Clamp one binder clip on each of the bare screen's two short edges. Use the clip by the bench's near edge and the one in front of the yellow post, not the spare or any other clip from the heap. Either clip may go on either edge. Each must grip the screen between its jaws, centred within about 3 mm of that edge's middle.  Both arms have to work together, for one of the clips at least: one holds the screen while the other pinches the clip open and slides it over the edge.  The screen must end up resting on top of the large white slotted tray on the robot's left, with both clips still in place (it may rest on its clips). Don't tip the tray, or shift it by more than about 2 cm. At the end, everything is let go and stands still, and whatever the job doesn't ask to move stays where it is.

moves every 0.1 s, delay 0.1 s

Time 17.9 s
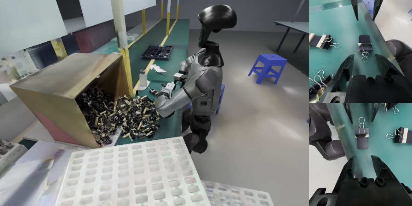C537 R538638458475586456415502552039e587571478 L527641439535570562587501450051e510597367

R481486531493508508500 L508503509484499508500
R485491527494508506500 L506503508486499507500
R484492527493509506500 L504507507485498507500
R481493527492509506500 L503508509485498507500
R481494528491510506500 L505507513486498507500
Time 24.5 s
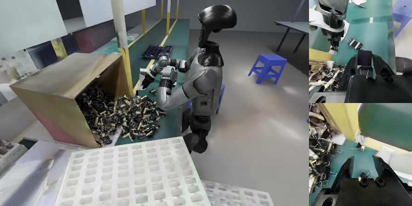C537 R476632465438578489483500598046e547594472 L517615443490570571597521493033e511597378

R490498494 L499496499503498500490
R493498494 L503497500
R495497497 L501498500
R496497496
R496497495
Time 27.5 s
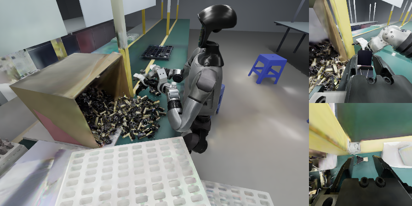C537 R467641464440578519530500596046e536603453 L494601432444514581582505556033e526607353

R496497495501498501460 L478483489518486503490
R497498496501499500469 L485488492512490503490
R498499498501500500476 L493493496505495503490
R499499498500500500477 L499496499
R499499499500500501477 L500498500
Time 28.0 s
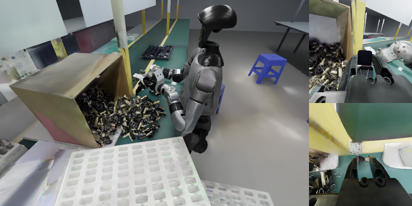C537 R467640463440578519528499596025e536603452 L487596429432499573573495568033e531609354

R512494495500501501490 L501498500
R524489491500503501490 L501498500
R529487491499503500490 L501498500
R520489495
R517497497500502500490
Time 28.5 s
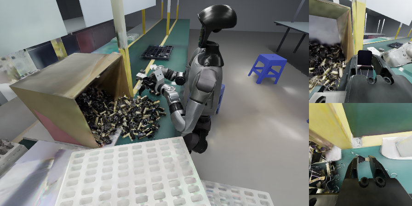C537 R473637461439577521531499595024e541606449 L487596429432498573573496568033e531609354

R518504496500503499490
R518506495
R514504496
R512504497500502499490
R511504496
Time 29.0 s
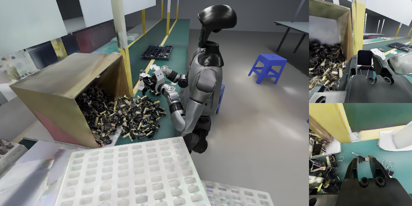C537 R479637460440576523534499594024e545609447 L487595429432498573573496568033e531609354

R510504496e510503503
R510504498e510502505
R506507495
R504509494
R503507497
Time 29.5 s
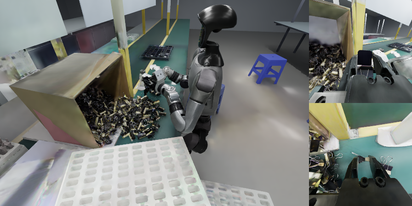C537 R482638459440576525536499593024e548610447 L487595429432498573573496568033e531609354

R504506499
R504505500
R504505500
R504505500
R504505500
R503504500
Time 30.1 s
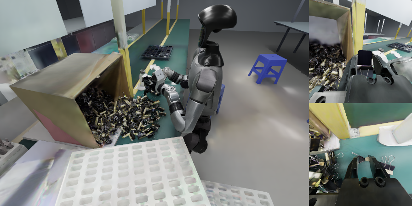C537 R482639459440576524536499593024e549610447 L487595429432498573573496568033e531609354

R502502500
hold
hold
hold
R500500500500501500523
R500500500500501500523
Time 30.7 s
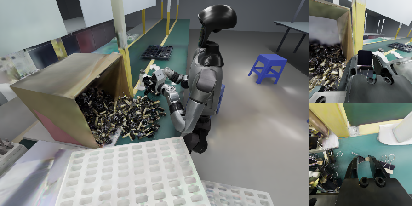C537 R483639459441577524536499593026e549610447 L487595429432498573573496568033e531609354

R500500500499501500518
hold
R500489498499494499513
R499477497499488497512
R498480496499482496506
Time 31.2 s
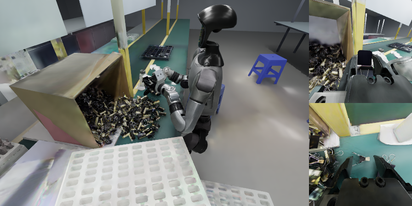C537 R483638458441578521532499595054e548610448 L487595429432498573573496568033e531609354

R500492495500479495500e494487531
R501502494499477494500e499484538
R499503487497475494500
R497502485496476494500
R498502489498477494500
